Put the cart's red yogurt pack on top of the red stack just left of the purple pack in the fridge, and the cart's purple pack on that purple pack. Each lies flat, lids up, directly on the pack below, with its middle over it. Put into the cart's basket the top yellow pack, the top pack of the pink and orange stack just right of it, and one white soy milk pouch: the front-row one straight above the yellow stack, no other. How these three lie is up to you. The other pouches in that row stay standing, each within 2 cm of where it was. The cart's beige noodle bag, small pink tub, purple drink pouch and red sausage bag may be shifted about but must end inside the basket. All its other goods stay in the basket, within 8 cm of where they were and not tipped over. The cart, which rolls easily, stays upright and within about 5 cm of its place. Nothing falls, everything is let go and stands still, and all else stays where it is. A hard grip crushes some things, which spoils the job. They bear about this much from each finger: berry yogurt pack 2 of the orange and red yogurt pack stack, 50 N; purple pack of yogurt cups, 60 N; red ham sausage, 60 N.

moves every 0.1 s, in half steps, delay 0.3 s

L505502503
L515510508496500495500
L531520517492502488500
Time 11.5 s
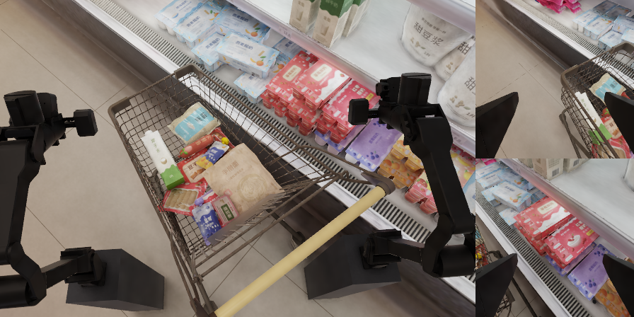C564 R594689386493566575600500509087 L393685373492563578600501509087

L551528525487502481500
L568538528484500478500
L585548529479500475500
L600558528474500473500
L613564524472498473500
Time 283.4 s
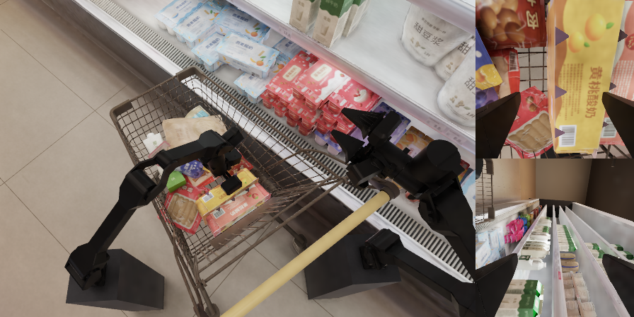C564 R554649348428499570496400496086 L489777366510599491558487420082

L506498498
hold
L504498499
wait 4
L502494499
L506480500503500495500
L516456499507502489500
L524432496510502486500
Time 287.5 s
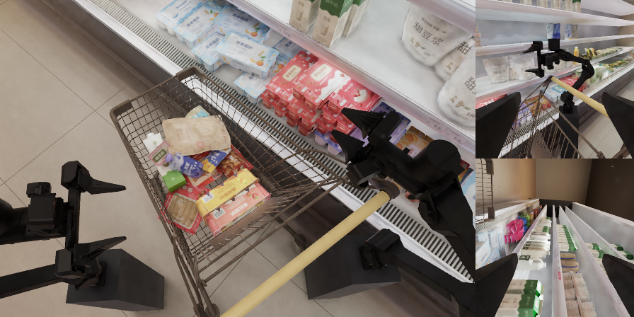C564 R554649348428499570496400496086 L456638294599501513513506401082

R504502505498502501500
R511504515496506506500
R524508534489514512500
R537512549483522518500
R552514561479530526500
R569516568477536531500
R586522575475542538500
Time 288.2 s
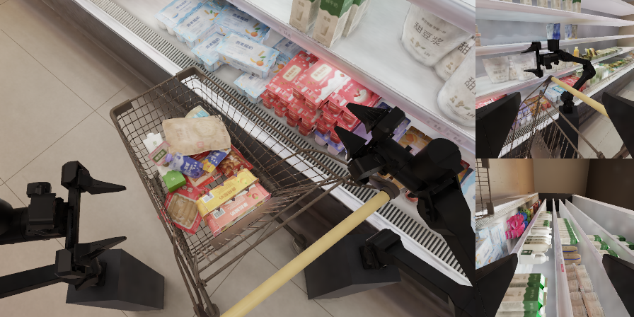C564 R558649352433498575502400500086 L456638294599501513513506401082

R602524574476546544500
R618528571478548549500
R636528560483550552500
R645530549488552554500
R652532534494554557500
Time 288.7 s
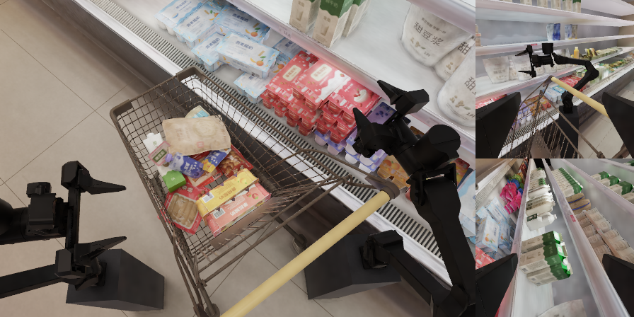C564 R579655370463500593535408514086 L456638294599501513513506401082

R655530516499554559500
R656532501504552556500
R651530484509550554500
R642530472512548551500
R630526461515544546500
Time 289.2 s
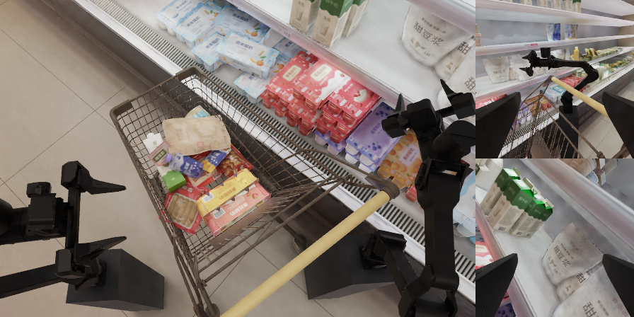C564 R617663379510501599577437493086 L456638294599501513513506401082

R615526458517538539500
R595522456517532532500
R573518461514526525500
R553512470510520518500
R530508482508512510500
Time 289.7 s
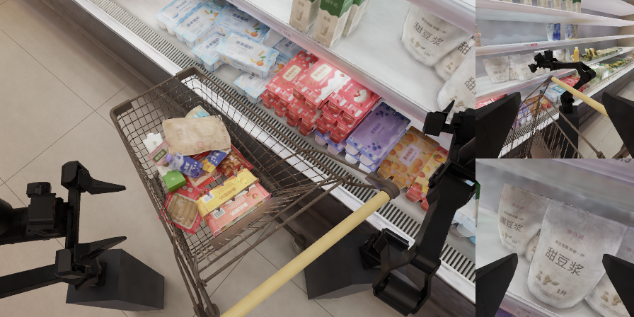C564 R650671370548501588585473454086 L456638294599501513513506401082

R512504492504504505500
hold
hold
hold
hold
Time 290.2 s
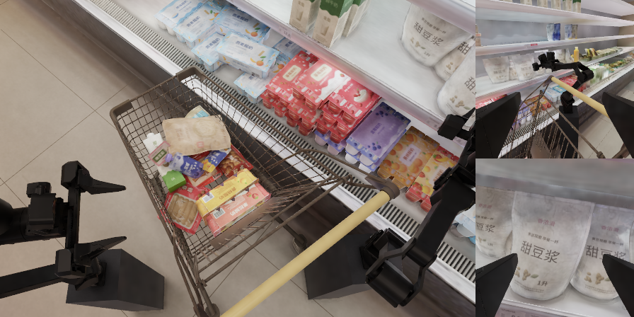C564 R659673365558501582581486443086 L456638294599501513513506401082

hold
R497508509499502503478
R493514517499502504478
R492522520497502505492
R492522520497502505509
R492522520498502507500
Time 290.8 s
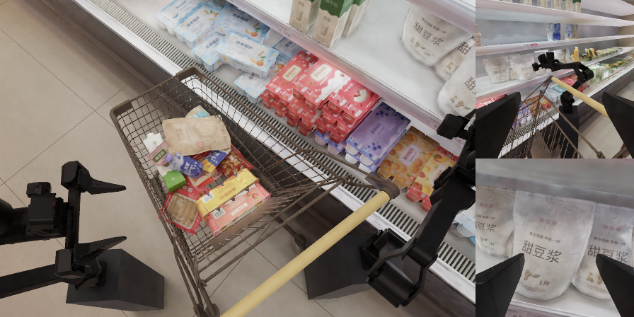C564 R658674366558502582581486443064 L456638294599501513513506401082

R494522519498504507500
R495518516
R493518517499502504480
R491518518499502504480
R490522520498502507491
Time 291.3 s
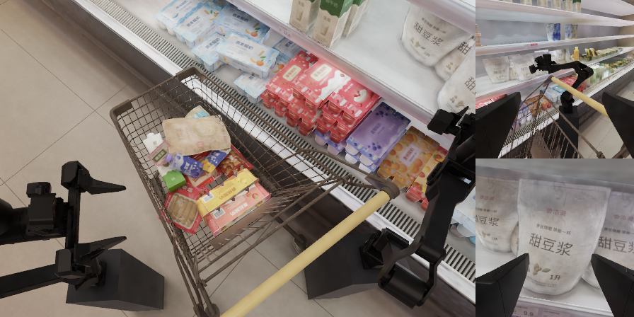C564 R656679371559506580581489442063 L456638294599501513513506401082

R492522520498502507509
R492520520
R494520519499502504500
R493518517
R493518517497502505479
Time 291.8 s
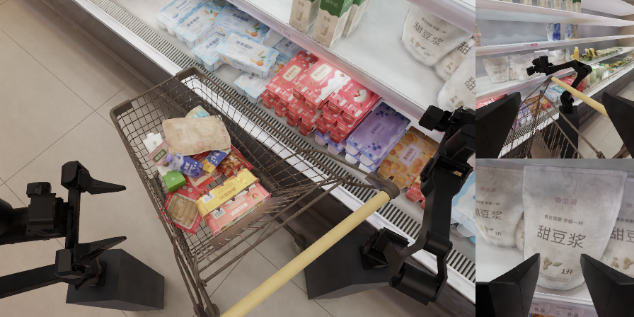C564 R654684376560510580580492441041 L456638294599501513513506401082

R492520520498502507479
R492520520498502507491
R492520520497502505510
R492520520499502504500
R492520520499504504500
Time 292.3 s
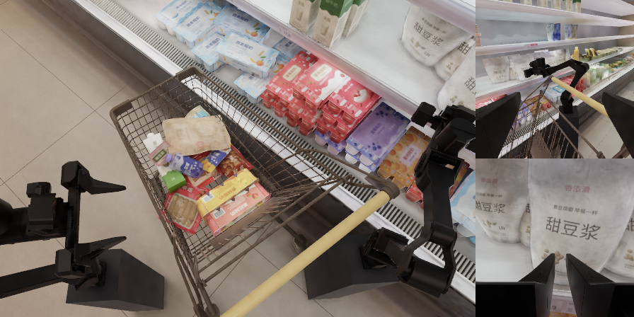C564 R651689381560513579580494440018 L456638294599501513513506401082

R493516517499502504500
R496516518497502505486
R496516520499502504486
R495518523499502504500
R497520522497502505506
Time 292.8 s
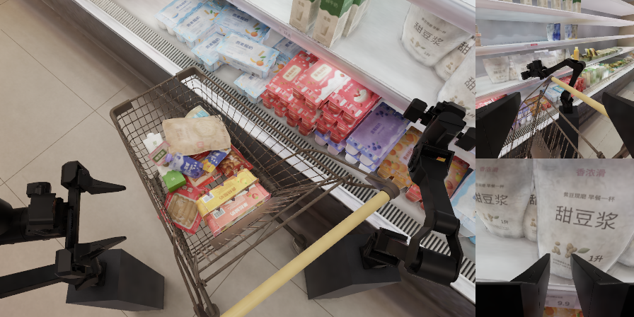C564 R649693386561517577579496439015 L456638294599501513513506401082

R497518522499502504500
R497520522499502504500
R497516518
R506508519499500503496
R515506520
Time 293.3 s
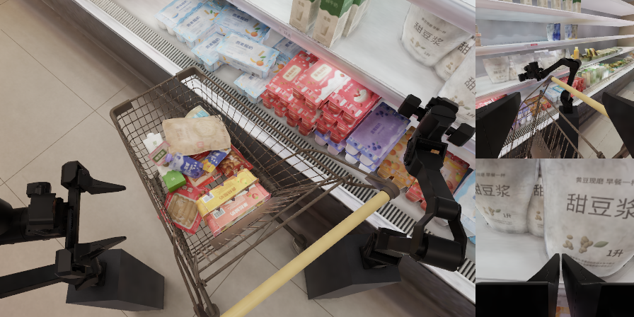C564 R648698391561520576578498438002 L456638294599501513513506401082

R520506523
R516508524
R516506524
R518504522
R514502518
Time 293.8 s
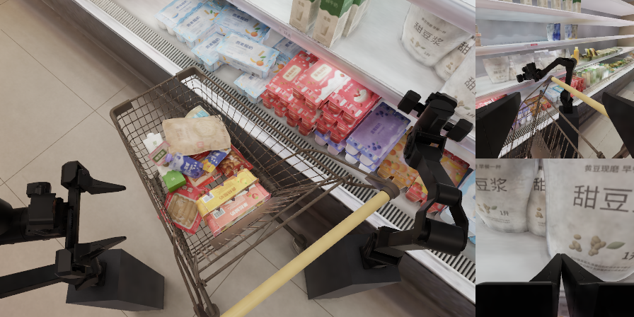C564 R651701396562522576578499437000 L456638294599501513513506401082

R516502516
R516500518
R521500518
R521498518
R521500518
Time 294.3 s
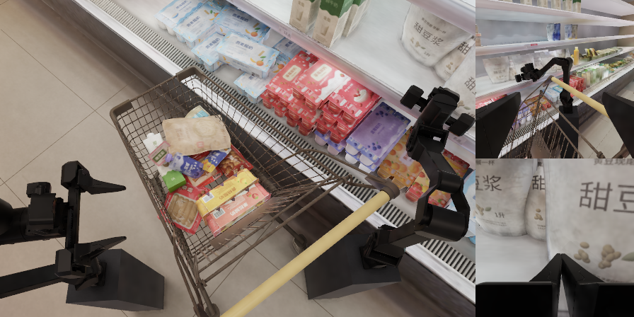C564 R655702401561522576578499437000 L456638294599501513513506401082

R521498518
R521500518
R523500518
R525500517
R524498515
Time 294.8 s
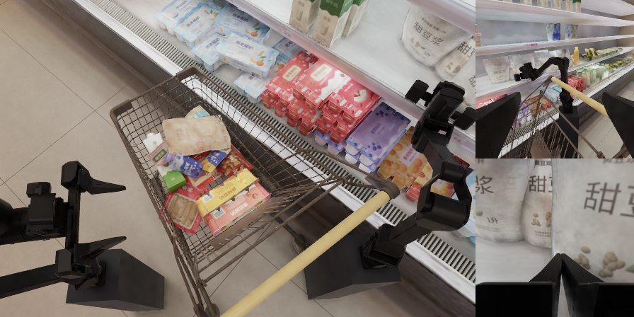C564 R659702406561522576578500438000 L456638294599501513513506401082

R524498515
R522498516
R506496500
R491496484
R482496477
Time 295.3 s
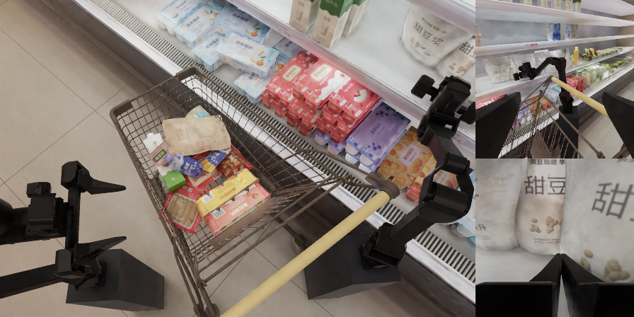C564 R664702411561522576578500438000 L456638294599501513513506401082

R480496477
R482496477
R482498477
R482496477
R482496478
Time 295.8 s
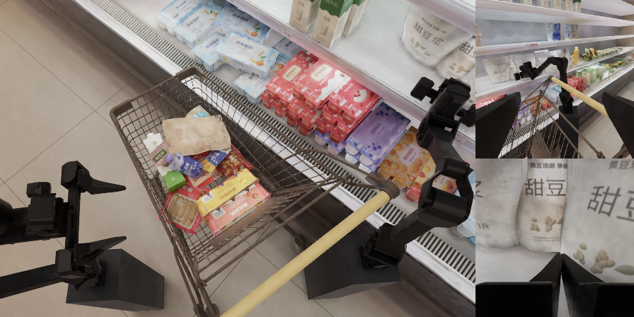C564 R662701407561522576578499437000 L456638294599501513513506401082

R486492477502502499514
R487490475502500499513
R489490474501500497511
R489488474
R491488473
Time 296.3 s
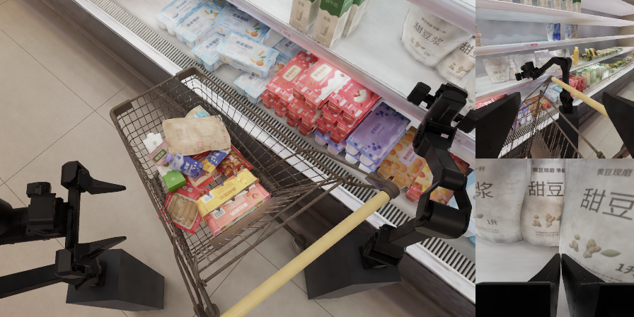C564 R658700401562521576578499437009 L456638294599501513513506401082

R491486473501498497500
R489488474
R491490478
R499466452503498491525
R506442422505496484525
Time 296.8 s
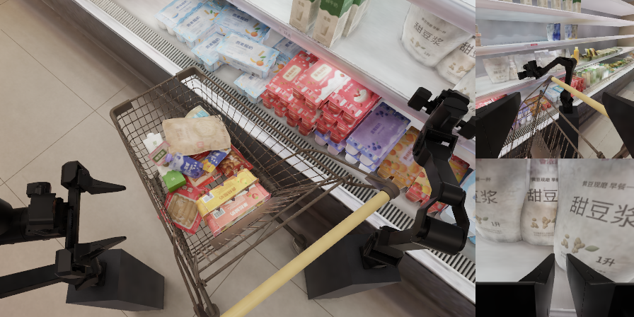C564 R656696395561519576578499438011 L456638294599501513513506401082

R511428406506494479537
R512428408506492479522
R512432408504492480537
R512430408506494479521
R505458446504496488512
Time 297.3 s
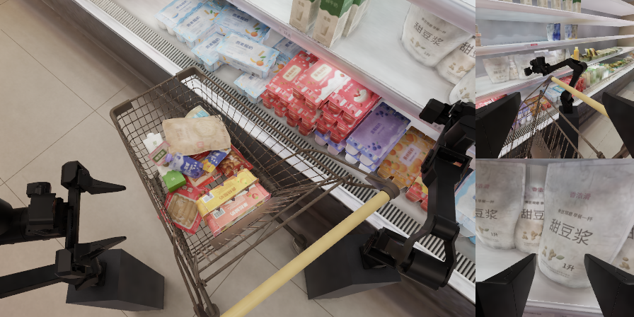C564 R657684379560510579580493440057 L456638294599501513513506401082

R501486483
hold
hold
hold
R511500507
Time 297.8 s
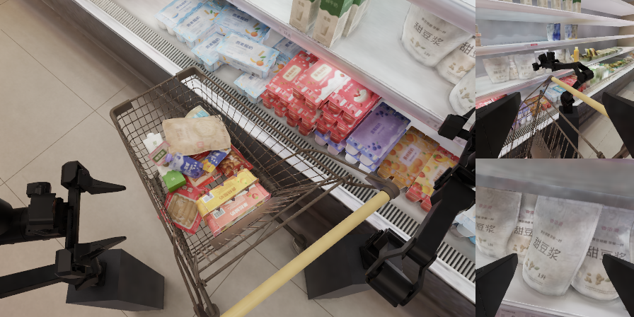C564 R659673365558501582581486443086 L456638294599501513513506401082

R521500512498498501500
R526498515
R525498517500496500500
R525500517
R526500515499496498500
R524498515
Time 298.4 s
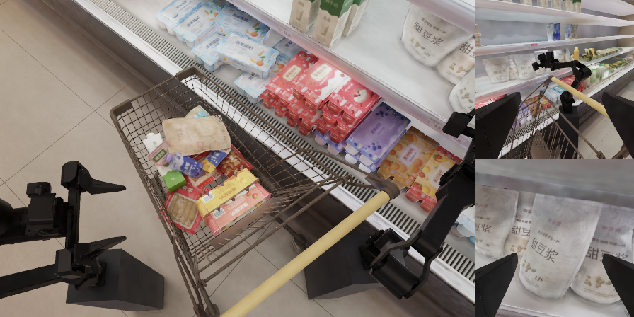C564 R663673367557502582582486444086 L456638294599501513513506401082

R516500511
R518500511500498500500
R523498513500496500500
R525498517
R525498517502496499500
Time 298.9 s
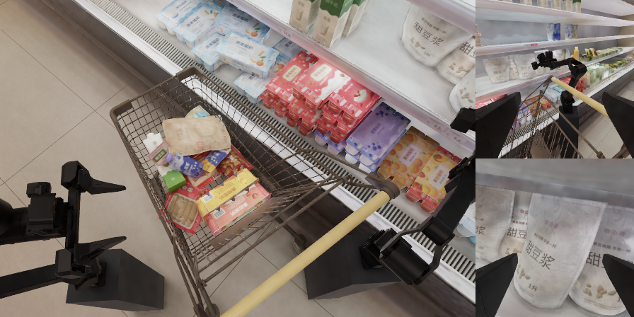C564 R668673371555502583583486446086 L456638294599501513513506401082

R524498515
R526498515500496500500
R524498515
R518500511
R516500511
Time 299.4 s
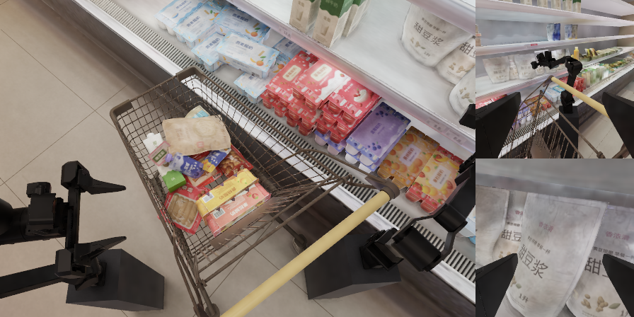C564 R675673375553501585584486448086 L456638294599501513513506401082

R520500517499498498500
R521498520499496498500
R523498520
R521498520500496500500
R521500520
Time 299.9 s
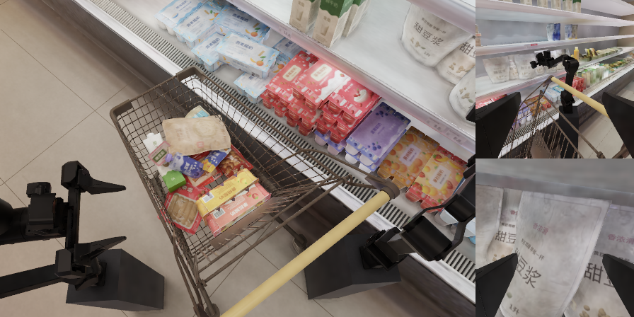C564 R680673379551501586585486450086 L456638294599501513513506401082

R521498518500496500500
R515500514
R511498513
R509500516500498500500
R508498516
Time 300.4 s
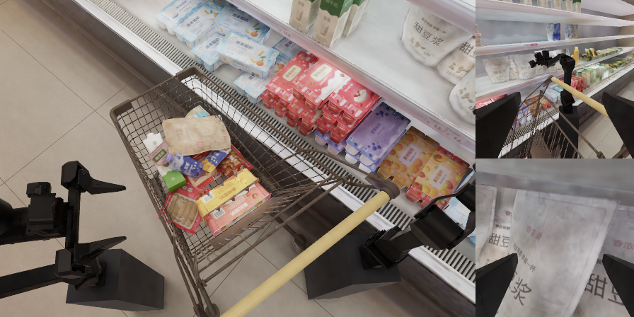C564 R685673384549502587587486452086 L456638294599501513513506401082

R507498515502498499500
R507498515
R506500513499498498500
R506500511
R504500511
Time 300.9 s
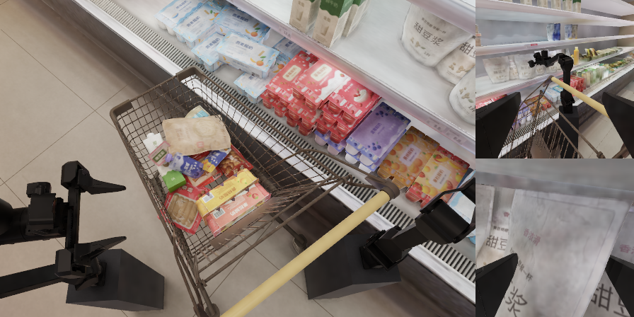C564 R687673387547501588587486453086 L456638294599501513513506401082

R505500509500498500500
R505500509
R505500509
R505498509
R503500509
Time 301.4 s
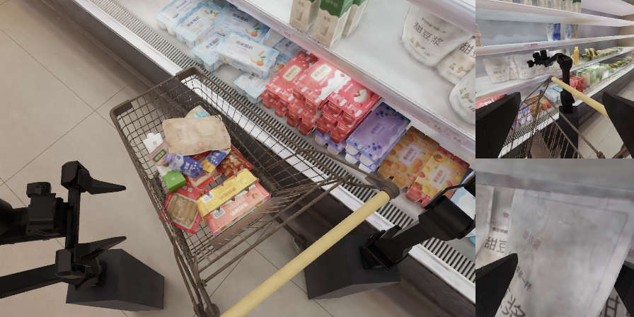C564 R688673390546501589588486455086 L456638294599501513513506401082

R504500507500498500500
R504500507
R505502509
R505502509
R507502508
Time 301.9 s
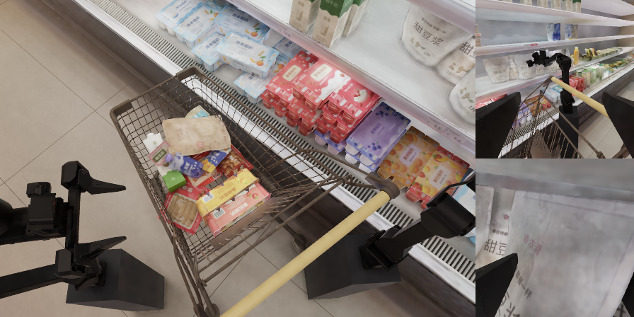C564 R689673392545501589589486456086 L456638294599501513513506401082

R504502507
R503502503500498500494
R501504502500498500494
R502504499500500500488
R504502499500502500488
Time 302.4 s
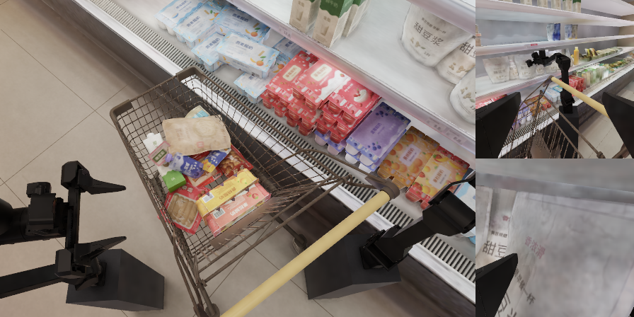C564 R690673394544501590589486457084 L456638294599501513513506401082

R502504499498500501488
R503502497498502501488
R500502500500500500494
R500502500500500500488
R500500500500500500488
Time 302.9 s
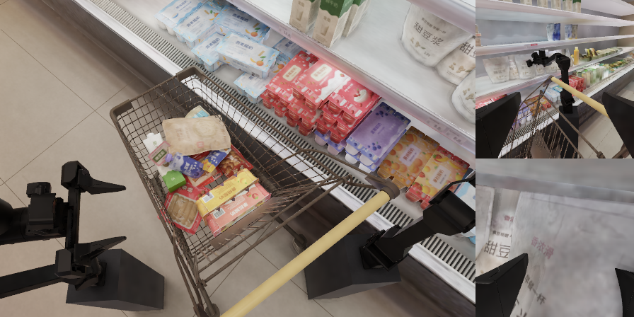C564 R689673394543501590589486457063 L456638294599501513513506401082

R500502500501500502488
R500500500500500500488
R502504499498500501488
R500502500500500500488
R500500500500500500488
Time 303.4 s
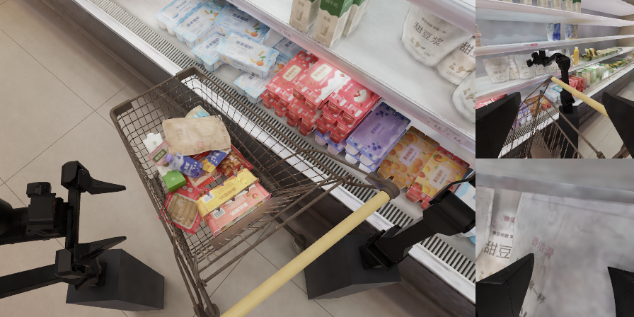C564 R689673394543500590589486457053 L456638294599501513513506401082

R500502500500500500494
R500500500500502500494
R500502500500502500494
R500502500500500500504
hold
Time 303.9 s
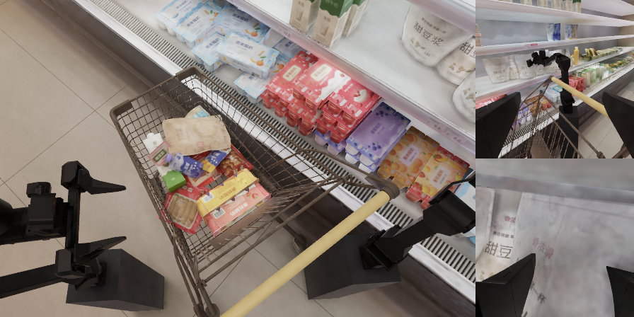C564 R689673394543501590589487457050 L456638294599501513513506401082

hold
hold
hold
R491500497499512498500
R480500492501524496500
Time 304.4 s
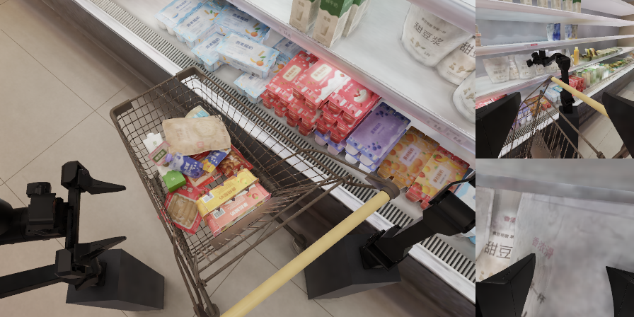C564 R689673394543500590589487457050 L456638294599501513513506401082

R482502491501522496500
R480502492501522496500
R479502492501524496500
R481502494501520496500
R485502492501520496500
R483502493501524497500
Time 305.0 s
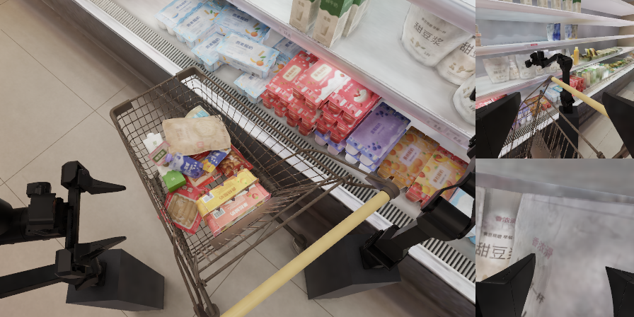C564 R686672392559498581580485442050 L456638294599501513513506401082

R484502495499522498500
R485502494499522498500
R485504494499522498500
R485504494498522501500
R491502497498512501500
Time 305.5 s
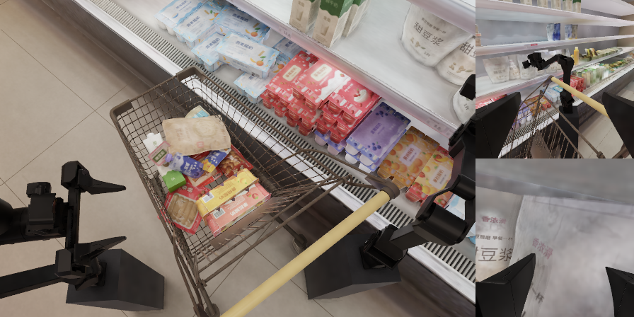C564 R682672390574496568566483427050 L456638294599501513513506401082

R496500501500504500537
R500504500499500498537
R498500501499498498525
hold
R499494503
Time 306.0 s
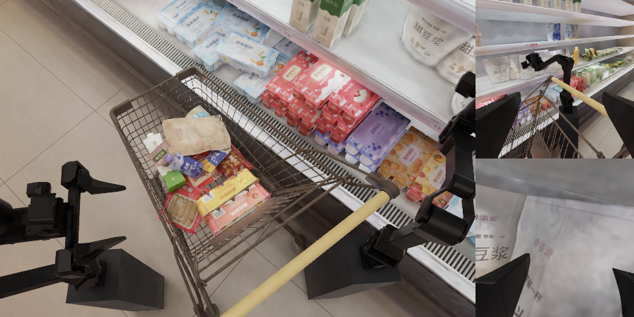C564 R680673389581496558556482419072 L456638294599501513513506401082

R498496501
R498498501
R503502501499488503500
R504506505499478503500
R504504507499476503500
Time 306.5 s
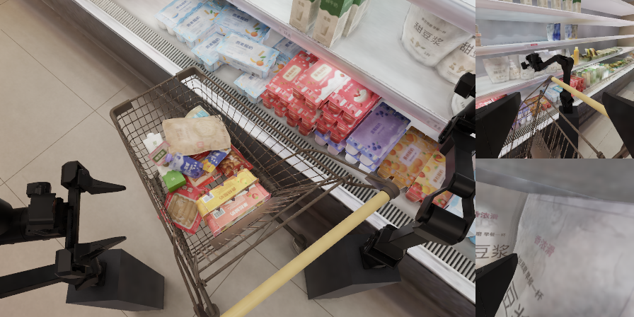C564 R680673389581496558557481420087 L456638294599501513513506401082

R502506506499478503500
R504504505499478503500
R506506504499476503500
R503502503501484502500
R504506505501484502500
